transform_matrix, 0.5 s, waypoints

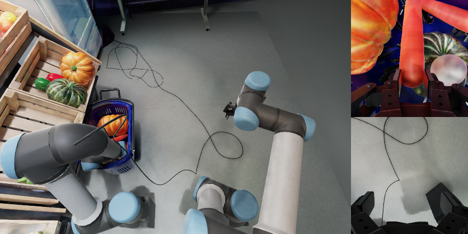R 333 -249 630, 3 -2 -100, -66 -75 -1, 85. L 387 485 301, 32 -1 -95, -83 -49 -28, 29. Camera -96 24 1362, 54 1 -84, -1 -100 -2
right matrix: 0.749 -0.662 0.034 0.333 -0.661 -0.750 -0.018 -0.249 0.037 -0.009 -0.999 0.630; gripper: 0.085
left matrix: 0.458 -0.827 0.325 0.387 -0.873 -0.488 -0.011 0.485 0.167 -0.279 -0.946 0.301; gripper: 0.029

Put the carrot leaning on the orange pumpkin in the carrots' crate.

right matrix: 0.749 -0.662 0.034 0.333 -0.661 -0.750 -0.018 -0.249 0.037 -0.009 -0.999 0.629
left matrix: 0.503 -0.777 0.378 0.433 -0.843 -0.538 0.016 0.528 0.191 -0.326 -0.926 0.399; gripper: 0.000
